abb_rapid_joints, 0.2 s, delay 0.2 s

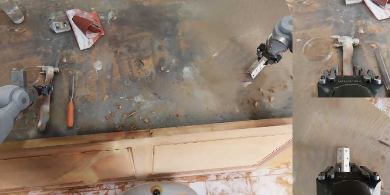R joints -1 36 -44 70 147 -24 73, 579 -477 68, 17 -20 -97, -75 -66 0, 22. L joints 16 -20 49 -83 -92 31 -12, 578 437 13, 54 -4 -84, -7 -100 0, 47. Camera 106 58 973, 37 -4 -93, -10 -100 0
T_ROB_R: MoveAbsJ [-1.3,36.3,-44.4,69.8,147.0,-24.3,72.9], vmax, fine, tool0;
T_ROB_R: g_MoveTo 22.1;
T_ROB_L: MoveAbsJ [16.0,-19.6,48.6,-82.7,-91.8,30.7,-12.4], vmax, fine, tool0;
T_ROB_L: g_MoveTo 47.3;

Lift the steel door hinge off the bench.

T_ROB_R: MoveAbsJ [-2.5,37.4,-44.9,68.0,145.8,-24.2,70.9], vmax, fine, tool0;
T_ROB_R: g_MoveTo 22.0;
T_ROB_L: g_MoveTo 48.3;
